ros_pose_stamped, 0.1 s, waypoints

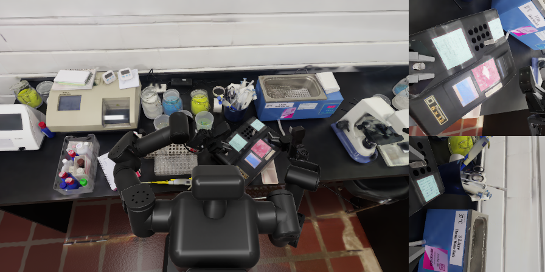R 457 -325 189, 92 26 -27, 28 -96 1, 107. L 374 -80 142, 18 -69 -70, -97 -26 1, 19. Camera -180 44 1131, 53 -1 -85, 1 -100 2
right_pose: {position: {x: 0.4572, y: -0.3247, z: 0.1887}, orientation: {x: -0.790, y: -0.116, z: -0.597, w: 0.079}}
right_gripper: {position: 0.1066}
left_pose: {position: {x: 0.3736, y: -0.0795, z: 0.1422}, orientation: {x: 0.734, y: -0.560, z: 0.303, w: 0.236}}
left_gripper: {position: 0.0187}

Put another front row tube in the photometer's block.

left_pose: {position: {x: 0.3777, y: -0.0551, z: 0.1517}, orientation: {x: 0.732, y: -0.564, z: 0.303, w: 0.233}}
left_gripper: {position: 0.0189}
